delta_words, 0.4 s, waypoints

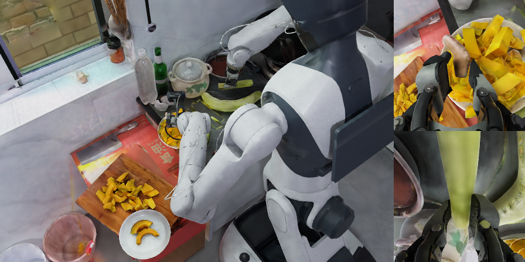R 147 1258 1200, -11 99 11, 15 13 -98, 25. L -96 1210 954, -36 69 63, 93 24 27, 22. Camera 1326, 0 80 60, 100 0 0

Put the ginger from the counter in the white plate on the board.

R right 32 up 32 near 55 tipaway 1 cw 7 tipleft 1 close 25 L left 27 down 4 near 165 tipaway 0 close 22
